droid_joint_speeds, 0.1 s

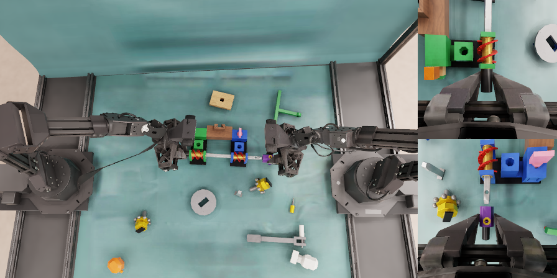R joints -24 -9 58 50 23 -64, 71 -176 58, -10 50 -86, 99 -3 -13, 22. L joints 21 5 38 -42 28 54, 81 84 54, -16 -48 -86, -99 3 17, 15. Camera -159 -6 1039, 28 2 -96, 1 -100 -1

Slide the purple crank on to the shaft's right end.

[0.05, 0.02, -0.04, -0.06, -0.05, 0.08, 1.00, 0.00, 0.00, 0.00, 0.00, 0.00, 0.00, 1.00]
